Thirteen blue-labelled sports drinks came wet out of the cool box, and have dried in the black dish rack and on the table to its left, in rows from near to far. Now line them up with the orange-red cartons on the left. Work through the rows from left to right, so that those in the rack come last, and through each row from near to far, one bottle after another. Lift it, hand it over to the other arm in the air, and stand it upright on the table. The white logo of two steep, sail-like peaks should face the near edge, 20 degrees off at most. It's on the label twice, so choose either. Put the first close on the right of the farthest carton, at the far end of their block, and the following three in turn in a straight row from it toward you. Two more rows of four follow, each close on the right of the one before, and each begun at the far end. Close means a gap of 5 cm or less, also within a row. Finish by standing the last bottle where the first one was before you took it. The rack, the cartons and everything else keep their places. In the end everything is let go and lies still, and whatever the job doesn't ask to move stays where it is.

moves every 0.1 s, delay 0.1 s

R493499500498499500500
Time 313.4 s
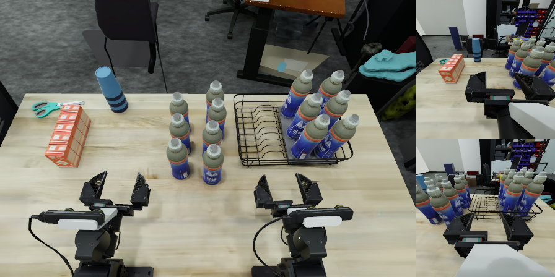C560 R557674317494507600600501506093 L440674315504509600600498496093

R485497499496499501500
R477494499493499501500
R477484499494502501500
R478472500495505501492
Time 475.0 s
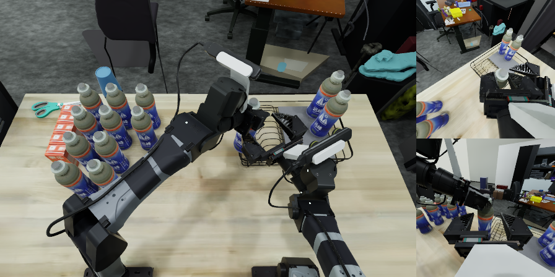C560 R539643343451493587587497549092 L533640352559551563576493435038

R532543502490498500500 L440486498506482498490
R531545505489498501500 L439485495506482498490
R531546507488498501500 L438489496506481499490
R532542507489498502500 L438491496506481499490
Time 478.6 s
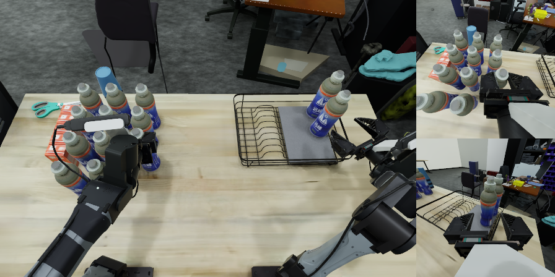C560 R617673361456508590590494544092 L450662342493549587599495511038

R505522499495501507500 L485492496504494502490
R504519499496501506500 L486491497504494502490
R502511500497500504500 L489492498504495501490
R500504500 L494495499502497501490
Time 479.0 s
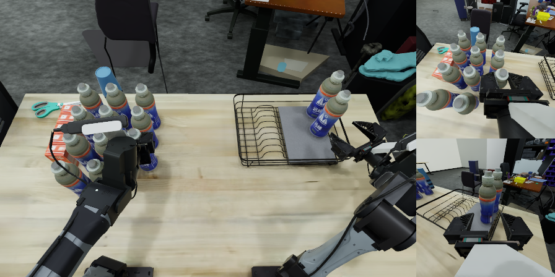C560 R618678361456509589590499544092 L448661341489546588599496515038

L498499499
hold
hold
hold
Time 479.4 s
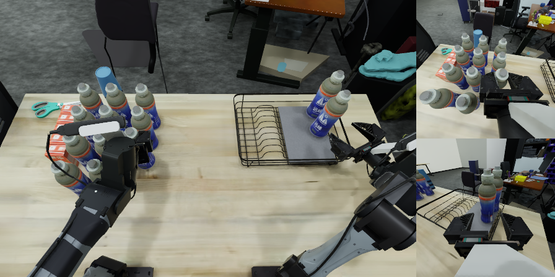C560 R618678361456510589590501544092 L446660341487545588598496517038

hold
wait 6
R495501511 L502504501
R490503523 L502508502498500499490
R486504533 L502512503497500499490
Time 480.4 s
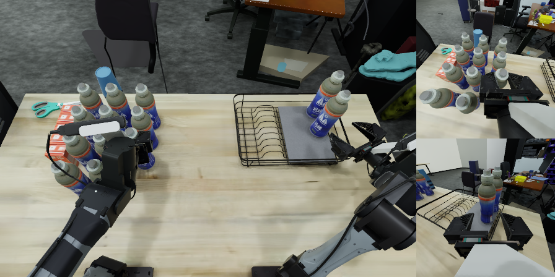C560 R618678362456509589590500544092 L446661341487545588598496517038

R481505539 L502515504496500499490
R483505537498502502500 L503517504495500499490
R488503534499504501500 L503518504495500499490
R493502528499504501500 L502515504496499499490
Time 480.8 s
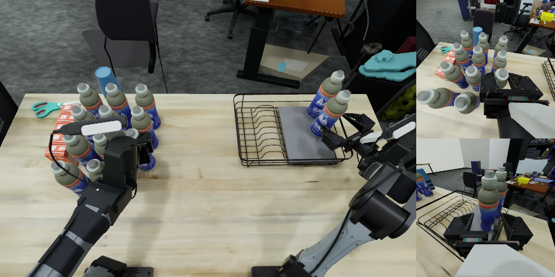C560 R612679372453509588588500547092 L446663342486547587598497517038

R494502524499504501500 L502513503497499499490
R497501516499504501489 L502511503
R499501511499504500489 L501509502
R499500508499503500488 L500510501498500499531
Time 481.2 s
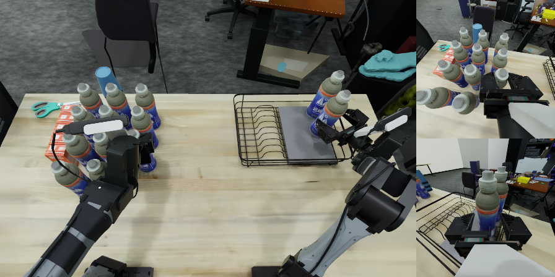C560 R610680377455509589589501546085 L447665342486549586598496518038

R499500507500502500494 L500512500497500500531
R498500507500502500460 L501512500497500500525
R498501506500502500460 L500518499495500501500
R498501506500502500460 L502517490494500501500
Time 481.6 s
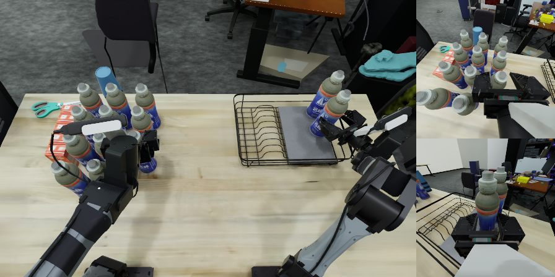C560 R610680378455509589589501545061 L447663343486546588598495518067

R498501505500501500460 L504515482494500501500
R498487503500500500460 L507512472494501501500
R498473501 L512512467493502501500
R498459500 L518513469492505501500
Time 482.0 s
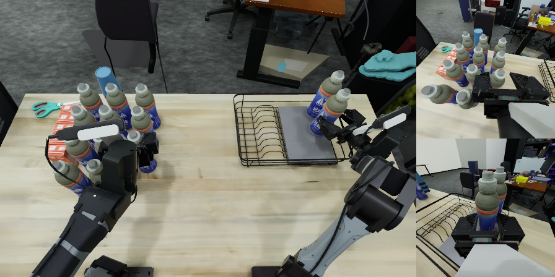C560 R610680379456510589590502544061 L448659337487545588598494518067

R497445498502499498490 L522513474492507501500
R496433496505497496490 L528509482493511502500
R495420495508496494490 L533504487493513502500
R494421496512495491490 L525504493494510502500
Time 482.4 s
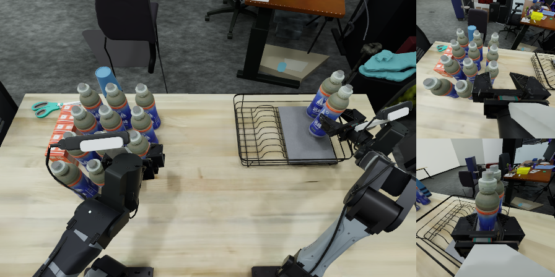C560 R611679380458516589590514540061 L455657329494547588599495509067

R494422496515495489490 L516508497495506501500
R493427495515495488490 L509515499494504502500
R487420491514494489490 L520511497493509502500
R487422491514494490490 L520511497493509502500
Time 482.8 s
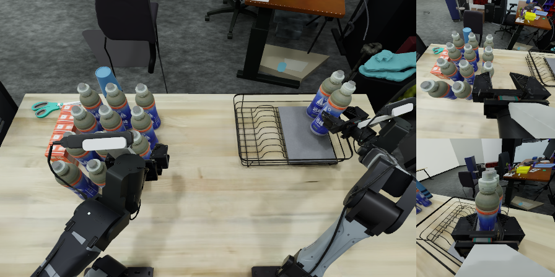C560 R611676380458517589591515539061 L458655328498547588600494505067

R488422492515494489490 L518512498494508502500
R490426493515494489490 L512517499493505503500
R485420491514494489490 L522513498493510504500
R486423491514494490490 L521513498493509504500
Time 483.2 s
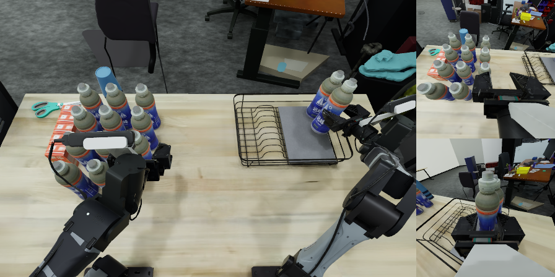C560 R610673380458517589591515539061 L461653327502546589600493501067

R487423491515494489490 L518514498493508504500
R488427492516494489490 L512518499493506504500
R479428486515493489490 L522514498492510505500
R479431486514493490490 L522514498492510505500
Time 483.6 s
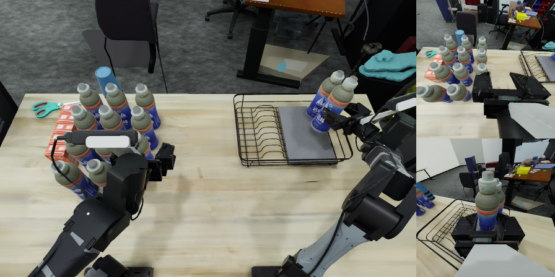C560 R609670379458517589591514540061 L463651327506546588600493497067

R479433486514493490490 L519514498493509504500
R471437480513493491490 L524513497493511504500
R461448474511493493490 L534509496493515505500
R453454469510493494490 L543504495493519505500
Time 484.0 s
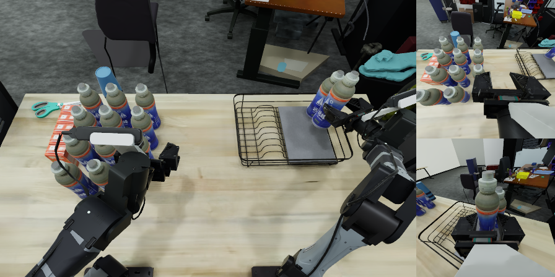C560 R606663378458515589591510541061 L468649327511547588599493491067

R449457469510493494490 L546504494493521505500
R451459469510494494490 L546505493493521506500
R454462469510495494490 L547506493492521506500
R455464469509495494490 L547506492492522506500
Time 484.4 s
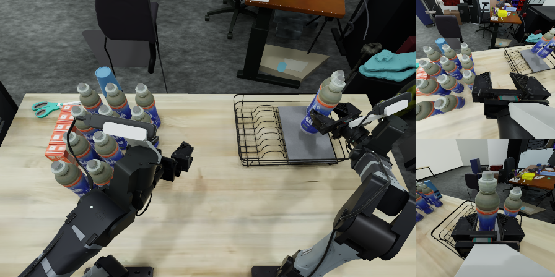C560 R593662371455515588589509544061 L479644326525547584597493475067

R456466469509496495490 L547505492493522506500
R456467470510496495490 L548505491493522506500
R457469470509496495490 L548506491494522506500
R458471470509496496490 L548507490494522506500
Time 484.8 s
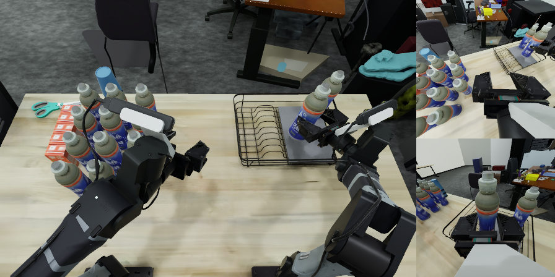C560 R580662364453515587588508546061 L490638325539548578591494459067

R459472471509496496490 L548507489493522506500
R459474471509497496490 L548506489493523506500
R459475471509497496490 L548506489494523506500
R460475472509497496490 L548507488494523506500
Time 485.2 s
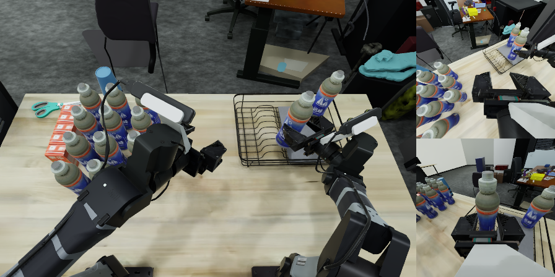C560 R567662357451515586587508548061 L501633324551550570582495443067

R462475473509497497490 L549508488494523506500
R463476473509498497490 L550509489495522506500
R463478473509498497490 L550512493495521506500
R465478474509499497490 L548516495494519507500
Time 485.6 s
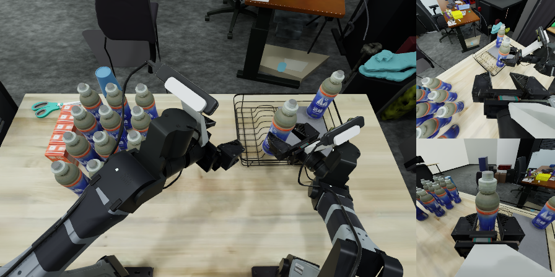C560 R555662349449515585586507550061 L513627323562550560571496430067

R477478481509499498490 L537520496494515506500
R482479483508500498490 L532523497495512506500
R484482485507501498490 L529524499495509505500
R483482483508500498490 L529524501495508505500
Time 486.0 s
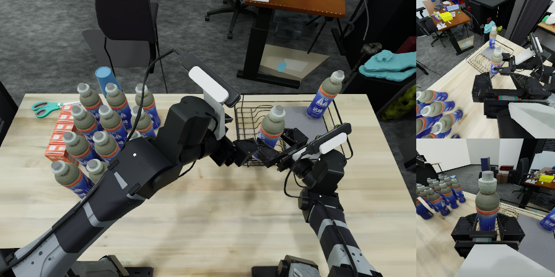C560 R546662345449515585586506551061 L522626324567551554564497423067

R484480484509499499490 L527526502494507505500
R488480487508499499490 L524526502495507505500
R491479489508500499490 L521525500495506505500
R491478489509499499490 L520525500495506505500
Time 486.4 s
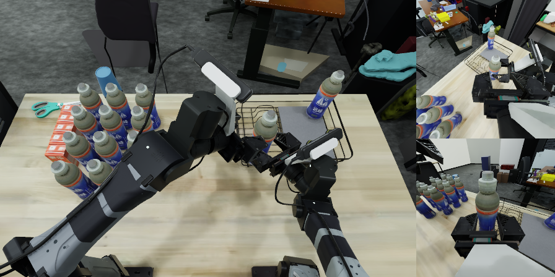C560 R541663342448515584586506551061 L526627326568552552562497422067

R492479488509499499490 L520524500495506504500
R491480488508499499490 L519525501495505504500
R491479489508499499490 L519526501495505504500
R494478490509499499490 L518525499495505504500
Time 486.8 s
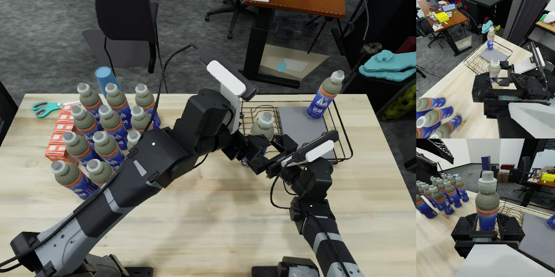C560 R538663340448516584586506551061 L528627327568552551562497421067

R497478492509499499490 L516524498495505504500
R499480492508499499490 L514523497495505504500
R498479493509499499490 L514523497495505504500
R498478492509499499490 L514523497495505504500
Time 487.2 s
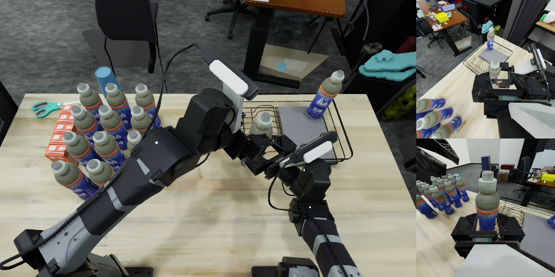C560 R538663340449516584586505551061 L529628328568552551562497421067

R498478492509499499490 L513524497495505504500
R498479494508498499490 L510522496496504504500
R498486497506498499490 L506514496497503503500
R498495498 L502508497498502502500
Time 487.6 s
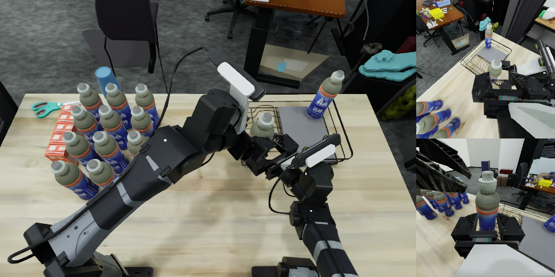C560 R538659338449511585586502551061 L532631328569555548559496420067

R499498499 L500506499
L500503500
L499502501
L499501501
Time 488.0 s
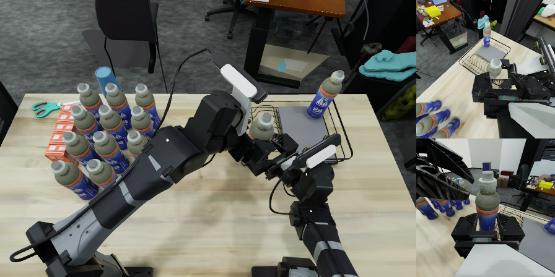C560 R537658338447510585585502553061 L533633327569556546558495419067

hold
hold
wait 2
L506502509
L514504516
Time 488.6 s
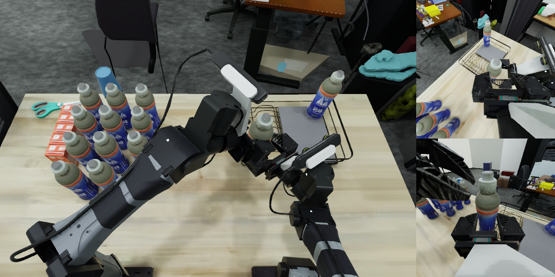C560 R537658338447509584585501553061 L533633327569557546558495419067

L518505520
L518503520
L514498516
L510494512
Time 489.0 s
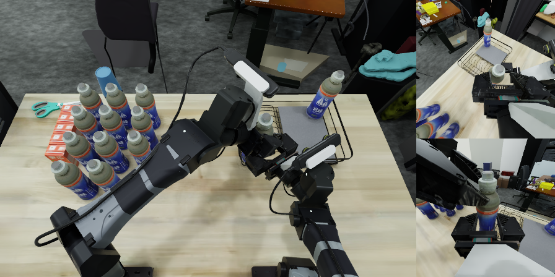C560 R537658338447509584585501553061 L539637332568558545558495419067

L505494507
L503494504
L501495503500499499496
L500496502
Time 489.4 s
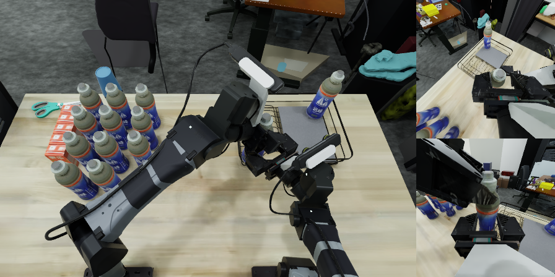C560 R537658338447509584585501553061 L541636334568558545558495418067

L500497502500499499492
L500497502500499499494
L500497502500499499460
L500497502500499499460
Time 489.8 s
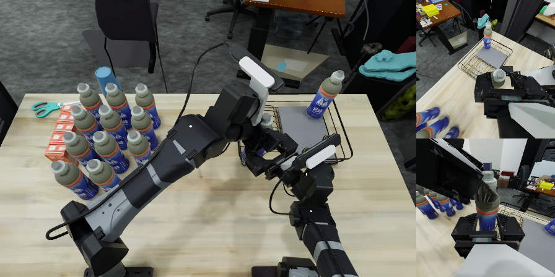C560 R537658338447509584585501553061 L541636335568557546559496419049

L502499499499501499461
L502499499500501500463
R500503500498501501533 L502498499500501499463
R500504499498501501533 L502498499500501499463
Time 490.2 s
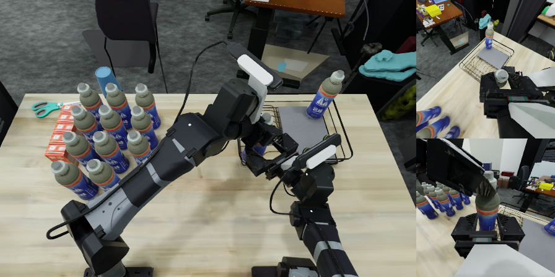C560 R537657338447509584585500553063 L540636336567557546559496419038

R505505491498501500526 L496497507500498499490
R510514484495501501500 L489484517503494496490
R521520481493501501500 L475475518505490495490
R527529481491499501500 L463475521505486495490
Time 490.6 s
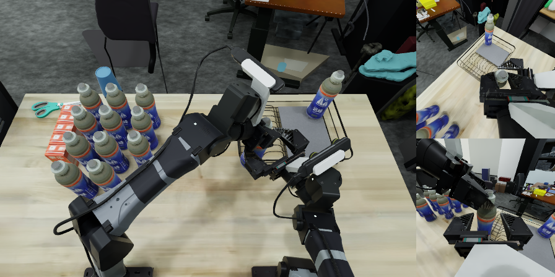C560 R540650335449502586586496551092 L540641337566562544559494420038

R530539491489498502500 L452475515506484496490
R528541499490497503500 L443474505506483497490
R526540506490496504500 L438473499506482498490
R526541510490496505500 L439473497506482497490
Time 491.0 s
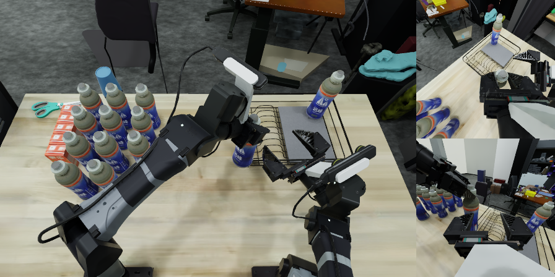C560 R553651335453502588588493547092 L531641338562561550567493426038

R527535512491497505500 L440474495507482497490
R528526513493497504500 L442472493507482496490
R530521516495498504500 L443470492508482495490
R531518517496499503500 L443470492509482495490
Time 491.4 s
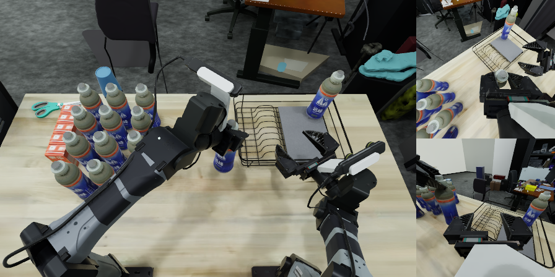C560 R565658340454504589589497546092 L517643335553563557576494436038

R531521516495499504500 L443477492509482495490
R532521516495499505500 L444483494509482495490
R532521517496499505500 L446490495508482496490
R532522517495500505500 L447494495508482496490
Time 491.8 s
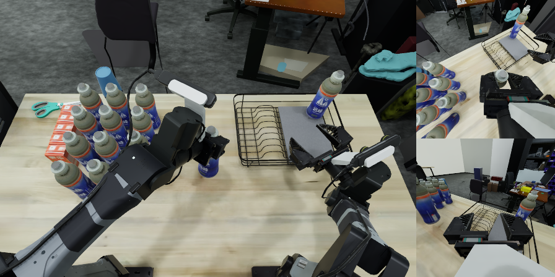C560 R577659346455502589589495545092 L503644330545562564584495446038

R533523517494500506500 L448495496508482496490
R534522517495500506500 L448496496508482496490
R534523518496500506500 L448495496509481496490
R534524517495501507500 L448496495509481497490
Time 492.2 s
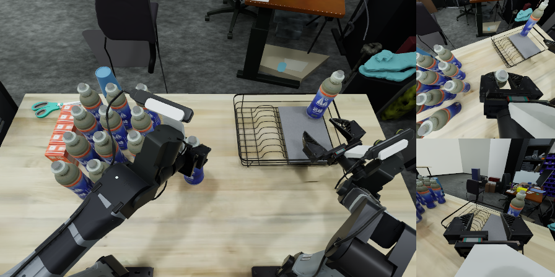C560 R589660353457501590590493543092 L491650327537562570590495457038

R534526517494501508500 L447495495509481497490
R535524518494501508500 L446494496509481497490
R536525518495501508500 L445492496509481497490
R535526518495501508500 L445490495509481498490
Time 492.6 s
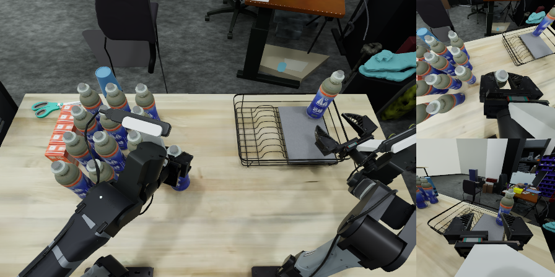C560 R601662359459499591591492541092 L479655323527561575595495469038

R535527518494501509500 L445489494509481498490
R536528518494501509500 L444490493509482499490
R534527521495501509500 L443493492508482500490
R530529522494501509500 L446494492507483500490
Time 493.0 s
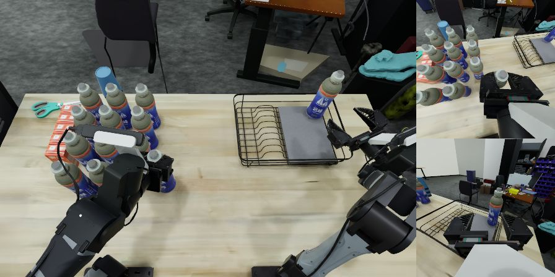C560 R613663366461497592592492539092 L465656320517558580598495483038

R519529517494501510500 L460492495506486501490
R511528519494501509500 L466494496506488501490
R506528521493501509500 L470496497506490501490
R504528523493501509500 L469498496506490501490
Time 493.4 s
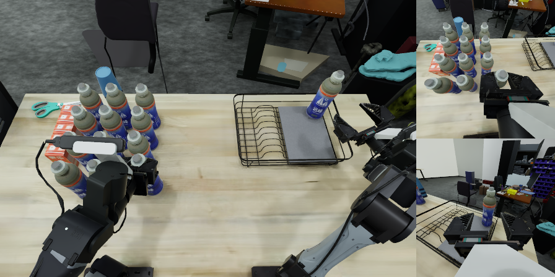C560 R619664371461496592592492539092 L455657318508557582600495493038

R501529522493501509500 L474496497506491501490
R497530521493501509500 L482496499505494501490
R496531519492502509500 L486496500505495501490
R497530518492502509500 L488497501505496501490
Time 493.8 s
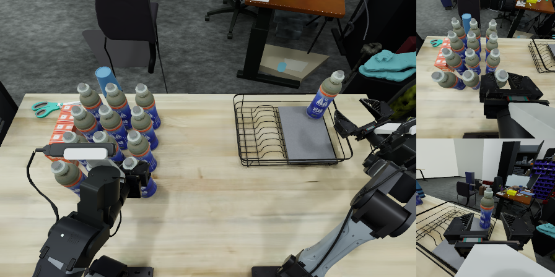C560 R620664376461495592592492539092 L450660317504557582600495499038

R497529517493502508500 L489496501505496501490
R497530517493502508500 L489495502505496501490
R497531517493501508500 L490494502506496501490
R497531514493501508500 L490493502506496501490
